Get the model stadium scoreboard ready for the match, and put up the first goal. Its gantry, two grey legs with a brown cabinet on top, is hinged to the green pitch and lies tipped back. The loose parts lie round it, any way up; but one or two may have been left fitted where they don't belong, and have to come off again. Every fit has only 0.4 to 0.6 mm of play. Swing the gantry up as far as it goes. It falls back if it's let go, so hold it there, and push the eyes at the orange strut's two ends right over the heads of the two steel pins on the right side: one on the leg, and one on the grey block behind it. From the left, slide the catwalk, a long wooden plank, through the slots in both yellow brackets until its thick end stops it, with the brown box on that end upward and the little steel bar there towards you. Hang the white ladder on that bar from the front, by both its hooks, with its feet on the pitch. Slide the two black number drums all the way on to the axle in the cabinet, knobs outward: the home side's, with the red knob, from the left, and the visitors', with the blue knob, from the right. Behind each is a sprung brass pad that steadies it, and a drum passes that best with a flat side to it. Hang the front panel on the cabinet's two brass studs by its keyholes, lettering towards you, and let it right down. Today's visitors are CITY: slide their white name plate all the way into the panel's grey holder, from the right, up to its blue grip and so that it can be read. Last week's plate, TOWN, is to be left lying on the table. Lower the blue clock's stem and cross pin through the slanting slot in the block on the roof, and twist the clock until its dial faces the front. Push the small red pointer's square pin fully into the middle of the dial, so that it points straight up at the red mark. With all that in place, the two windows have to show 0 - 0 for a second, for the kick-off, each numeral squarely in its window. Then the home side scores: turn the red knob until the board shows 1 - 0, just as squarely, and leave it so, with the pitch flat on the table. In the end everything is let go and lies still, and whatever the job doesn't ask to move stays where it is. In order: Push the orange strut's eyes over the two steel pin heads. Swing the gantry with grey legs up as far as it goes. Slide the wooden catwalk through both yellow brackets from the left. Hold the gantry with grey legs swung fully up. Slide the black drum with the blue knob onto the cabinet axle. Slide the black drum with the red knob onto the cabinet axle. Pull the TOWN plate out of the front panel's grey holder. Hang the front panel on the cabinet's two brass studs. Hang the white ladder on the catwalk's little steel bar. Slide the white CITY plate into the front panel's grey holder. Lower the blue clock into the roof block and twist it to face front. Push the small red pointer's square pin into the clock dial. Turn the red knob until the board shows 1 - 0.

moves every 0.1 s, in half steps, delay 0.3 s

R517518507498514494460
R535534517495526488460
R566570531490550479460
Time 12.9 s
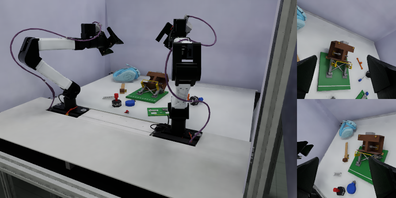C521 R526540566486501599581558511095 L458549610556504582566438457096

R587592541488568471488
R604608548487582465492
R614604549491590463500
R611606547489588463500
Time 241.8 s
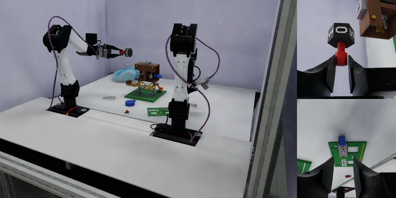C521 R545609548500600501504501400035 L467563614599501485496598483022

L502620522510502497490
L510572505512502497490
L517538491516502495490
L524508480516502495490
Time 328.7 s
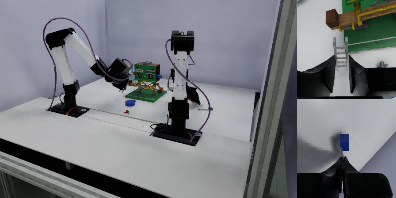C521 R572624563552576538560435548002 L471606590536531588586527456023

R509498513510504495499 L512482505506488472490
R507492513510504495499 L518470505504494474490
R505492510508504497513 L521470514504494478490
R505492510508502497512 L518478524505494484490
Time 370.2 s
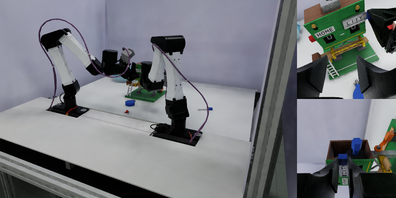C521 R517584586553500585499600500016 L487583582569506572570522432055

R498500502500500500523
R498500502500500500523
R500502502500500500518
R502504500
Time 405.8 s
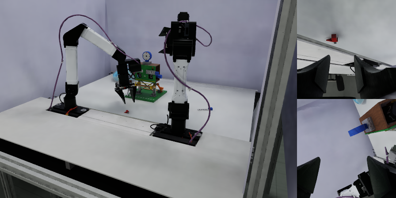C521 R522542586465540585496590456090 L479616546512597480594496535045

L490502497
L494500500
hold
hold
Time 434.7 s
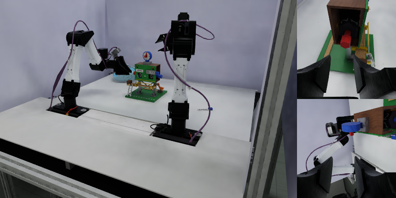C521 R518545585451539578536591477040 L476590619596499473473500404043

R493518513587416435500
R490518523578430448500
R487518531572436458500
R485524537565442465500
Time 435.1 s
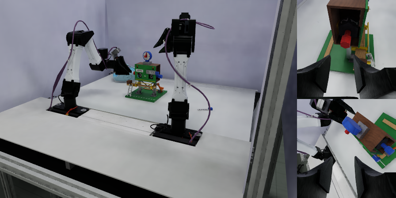C521 R516549586432534565567565536040 L476590619596499473473500404043

R481526541561446469500
R479530536554452476500
R473528532550456480500
R472518522539462487500
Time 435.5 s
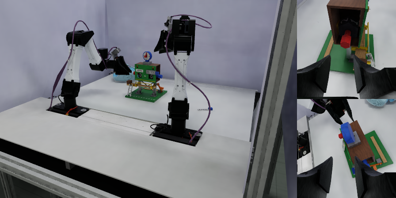C521 R516553592423531555563532571040 L476590619596499473473500404043

R477508516533470491500
R481498507522478496500
R486494499512484499500
R486492495506488502500
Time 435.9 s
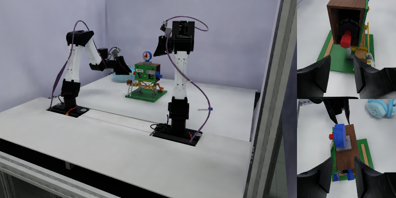C521 R515560598417529547552510585040 L476590619596499473473500404043

R486494495502490504500
R487500491498492504500
R487500491498492504500
R489500493498492504500
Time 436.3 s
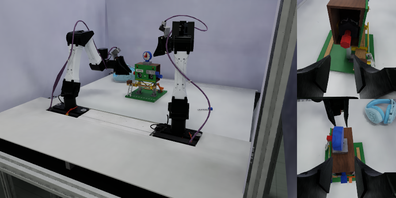C521 R515559599416528546548501588040 L476590619596499473473500404043

R493500493498494504500
R496500496
hold
hold
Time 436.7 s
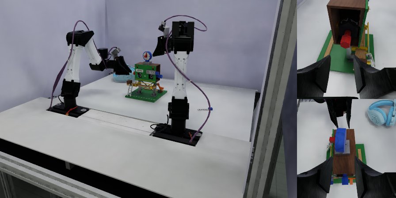C521 R513559599414527544546502589040 L476590619596499473473500404043

hold
hold
hold
R494504504
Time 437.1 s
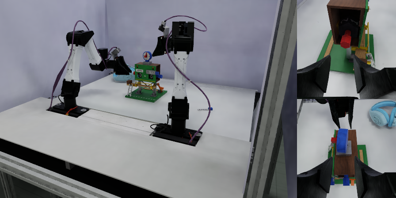C521 R513559598413526542544503590040 L476590619596499473473500404043

R485506507
R477508508
R473510512
R477514516
R485518517496506498500
R490522519496508498500
R492526519494508498500
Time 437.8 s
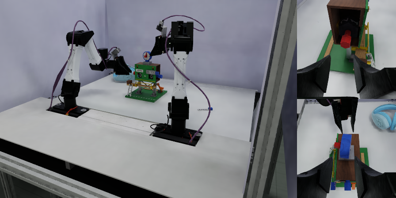C521 R509558598412525540542502591040 L476590619596499473473500404043

R496524520496508498500
R501522516496508498500
R505520514496510498500
R507518513496510498500
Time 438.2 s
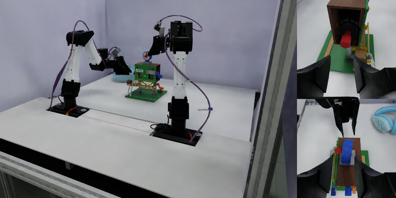C521 R506559599411525539541502591040 L476590619596499473473500404043

R507518513496508498500
R505520510496508498500
R505518508496506498500
R504514506496506498500
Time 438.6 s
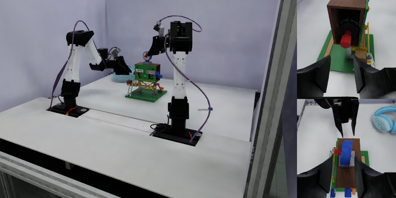C521 R506559600412525540542502591040 L476590619596499473473500404043

R502506504
hold
hold
hold
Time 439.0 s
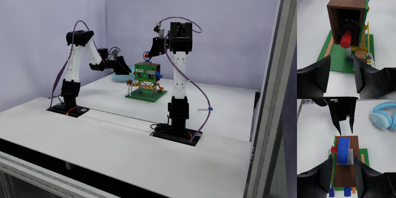C521 R507561601413527542544503590040 L476590619596499473473500404043

hold
R498498498500498502486
R498498498502498502486
R498498498502498500489
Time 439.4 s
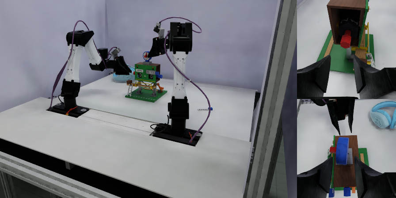C521 R507561601414527543545503589040 L476590619596499473473500404043

hold
R498496498
R500494498
R500494498502498500495
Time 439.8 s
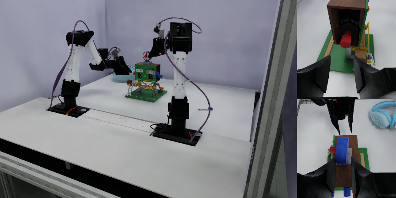C521 R507562601414527543545503589027 L476590619596499473473500404043

R500494498500498500495
R498496498
R498494498
R498494498
R500494500
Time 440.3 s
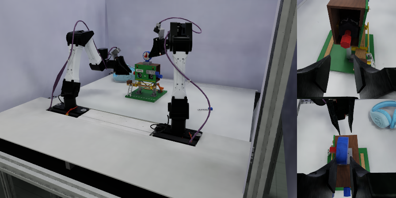C521 R507562601414527543545503589022 L476590619596499473473500404043

R500494500
R500494502
hold
hold
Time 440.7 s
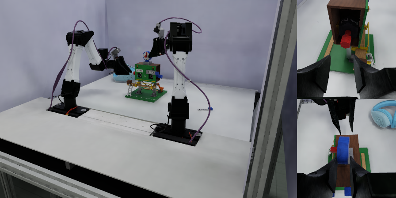C521 R506562601414527542545504589022 L476590619596499473473500404043

hold
R500504500500500500492
R500502500500500500492
R500500500500500500494
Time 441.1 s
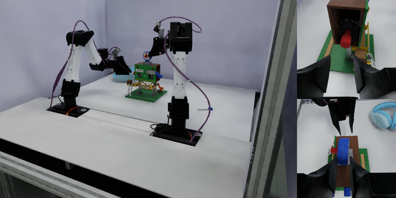C521 R506561601413527542544503590022 L476590619596499473473500404043

hold
hold
hold
R500500500500500500514
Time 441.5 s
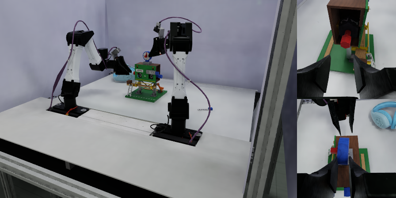C521 R506561601413527542544503590019 L476590619596499473473500404043

hold
R500500500500500500496
R500500500500500500488
R500500500500500500490
hold
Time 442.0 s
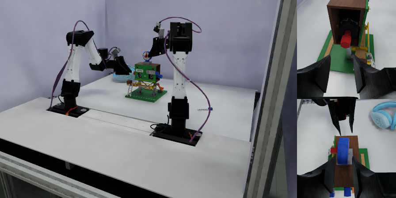C521 R506561601413527542544503590030 L476590619596499473473500404043

hold
hold
R500500500500500500521
R500500500500500500521
R500500500500500500516
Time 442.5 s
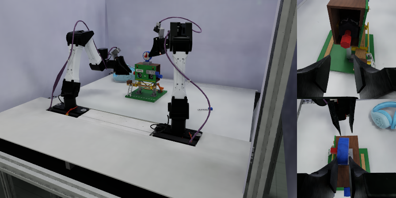C521 R506561601413527542544503590019 L476590619596499473473500404043

hold
hold
hold
hold
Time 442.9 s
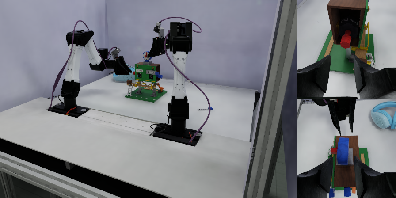C521 R506561601413527542544503590039 L476590619596499473473500404043

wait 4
R506500500
R512500501502502502500
R516498501
R514498499
R514498501
R514498501
R512500501
R510500501
R510500501500502500485
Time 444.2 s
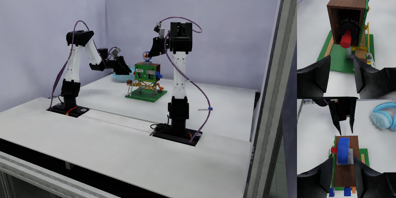C521 R507561601413526541544504590039 L476590619596499473473500404043

R510500501500502500485
R508500501500502500489
R506500500
hold
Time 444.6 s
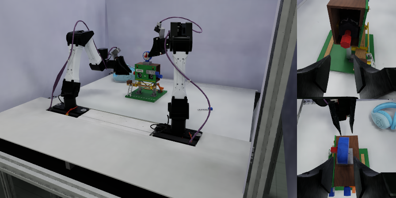C521 R507561601413526542544504590031 L476590619596499473473500404043

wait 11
R500500498500500500494
R500500498500500500494
R500500498500500500495
hold
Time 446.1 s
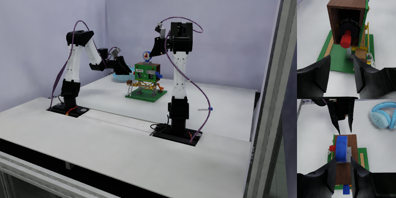C521 R508561601413526542545503589025 L476590619596499473473500404043

hold
hold
hold
hold
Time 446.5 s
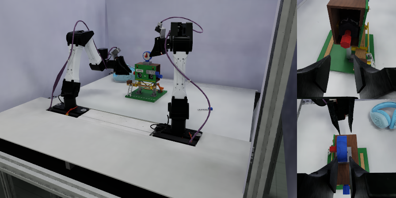C521 R508561601413526542545504589020 L476590619596499473473500404043

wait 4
R500498500502500500526
R500498500500500500526
R500498500502500500520
R500494500
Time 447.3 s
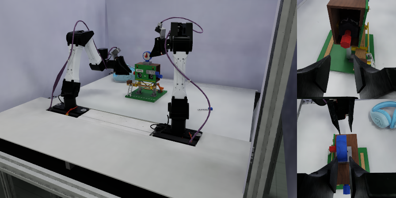C521 R508561601413526542545504589022 L476590619596499473473500404043

R500494500
R500494502
R500494502
R506492496 L508500495500504500500
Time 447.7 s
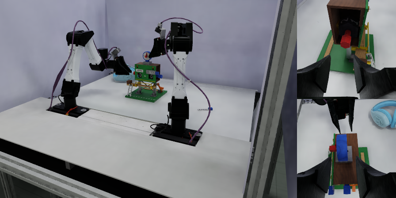C521 R508562601413527542545504589045 L476590619596499473473500404043

R513490493 L515500489500508500500
R521488490 L523500484500512500500
R523490486 L529498482500514500500
R534490477 L531494484502516498500
R543488469 L531488490504516498500
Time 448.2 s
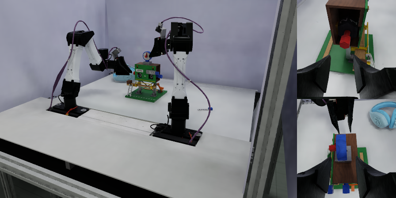C521 R509561601413526543545503589045 L477591618596499472472499404043

R553484462 L529484492504514498500
R559476459 L525482492504514498500
R547470464 L521484492504514498500
R535472465 L519488493504514498500
